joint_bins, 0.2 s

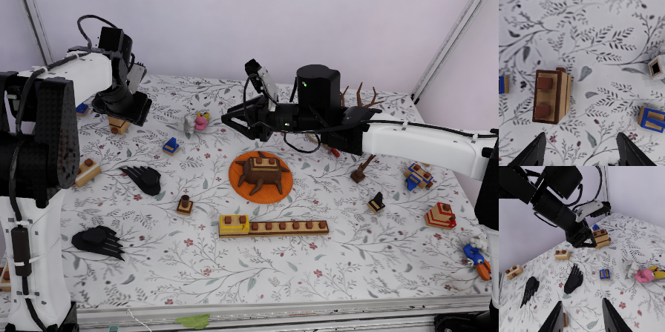R joints 50 130 105 3 -21 10, 401 119 211, 34 88 -33, 85 -44 -29, 39. L joints -6 123 98 -39 0 12, 515 345 93, 45 -5 -89, -29 -95 -9, 68. Camera -122 206 699, 62 -18 -77, -10 -98 15

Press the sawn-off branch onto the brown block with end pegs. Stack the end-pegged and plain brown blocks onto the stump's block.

135 134 133 115 133 116 101 142 129 126 126 143 139 182
